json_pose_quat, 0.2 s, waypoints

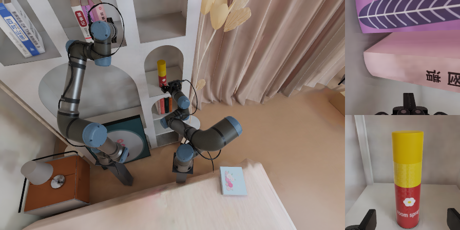R 488 -143 1193, 86 43 -26, 45 -89 0, 88. L 478 168 1600, 86 20 -47, 46 11 88, 1. Camera -476 -264 2142, 57 5 -82, 9 -100 0
{"right": {"position": [0.488, -0.143, 1.193], "rotation": [0.138, -0.772, -0.184, -0.592], "gripper": 0.088}, "left": {"position": [0.478, 0.168, 1.600], "rotation": [0.320, 0.530, 0.674, 0.403], "gripper": 0.001}}

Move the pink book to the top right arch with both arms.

{"right": {"position": [0.488, -0.143, 1.192], "rotation": [0.140, -0.771, -0.187, -0.593]}, "left": {"position": [0.468, 0.167, 1.630], "rotation": [0.258, 0.599, 0.564, 0.507], "gripper": 0.000}}
